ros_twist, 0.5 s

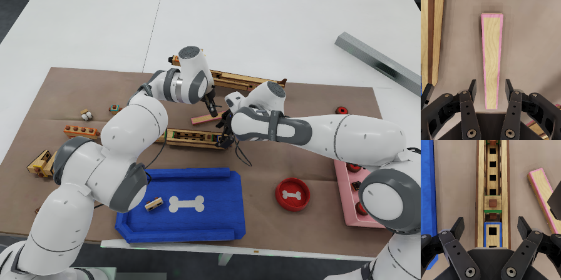R 559 -11 64, 0 50 -87, 100 -1 -1, 87. L 690 12 62, 8 -24 -97, 94 34 -1, 49. Camera 0 -1 975, 51 1 -86, 6 -100 2

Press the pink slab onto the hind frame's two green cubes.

right_twist: {linear: {x: 0.001, y: 0.011, z: -0.035}, angular: {x: 0.00, y: 0.00, z: 0.00}}
right_gripper: {position: 0.087}
left_twist: {linear: {x: 0.000, y: 0.000, z: 0.000}, angular: {x: 0.00, y: 0.00, z: 0.00}}
left_gripper: {position: 0.050}
